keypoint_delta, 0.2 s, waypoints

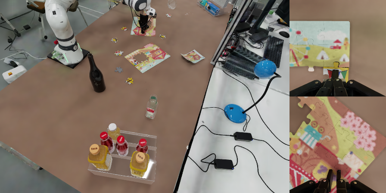R 35 854 1317, -2 100 3, 59 3 -81, 11. L 45 856 1565, -1 100 -2, 3 2 100, 0. Camera 873, 5 82 56, 100 -6 0

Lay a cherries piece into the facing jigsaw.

R483469481479500526527499459 L507471488498501508506501499
